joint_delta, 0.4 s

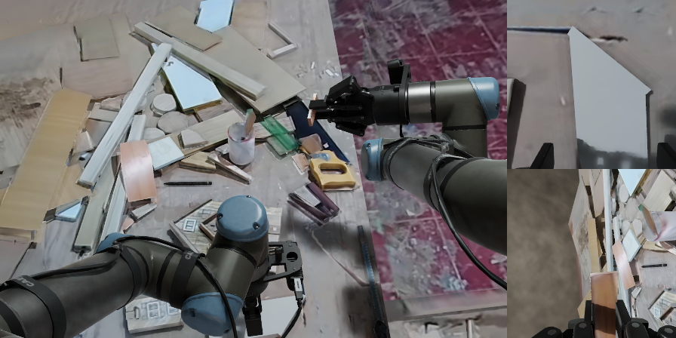R joints -87 -118 -102 -7 156 45, 641 -128 273, 25 92 -31, -9 -30 -95, 21. L joints -109 -93 -133 -43 88 65, 332 1 51, 1 -7 -100, -99 -10 0, 87. Camera -113 3 990, 64 -1 -77, -1 -100 0

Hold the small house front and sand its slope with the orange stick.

R500500500500500500479 L737579422490531727501
